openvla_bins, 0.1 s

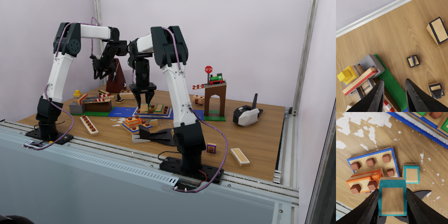R -105 -29 1182, -1 93 37, 94 -12 33, 30. L -354 -177 1409, -48 71 52, 67 -8 74, 27. Camera 503, 0 -93 -37

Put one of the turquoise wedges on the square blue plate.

117 130 129 128 118 124 51 128 128 128 128 128 128 78
